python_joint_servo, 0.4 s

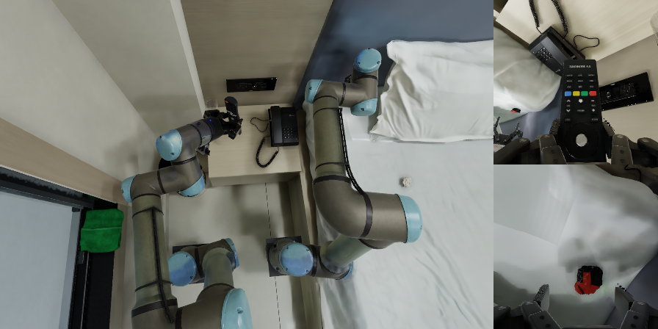R joints -100 -108 -83 -68 73 57, 615 -533 636, 13 -31 -94, 93 38 0, 75. L joints -79 -73 -123 -38 45 38, 502 -16 743, 55 -60 -58, 69 72 -9, 48. Camera 74 0 1568, 29 -6 -96, -8 -100 3
right.servo_j([-1.746, -1.891, -1.450, -1.195, 1.271, 0.993])
right.gripper.move(0.075)
left.servo_j([-1.371, -1.277, -2.148, -0.668, 0.792, 0.668])
left.gripper.move(0.048)

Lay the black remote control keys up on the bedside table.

right.gripper.move(0.074)
left.servo_j([-1.572, -1.657, -1.841, -1.031, 1.220, 0.618])
left.gripper.move(0.008)
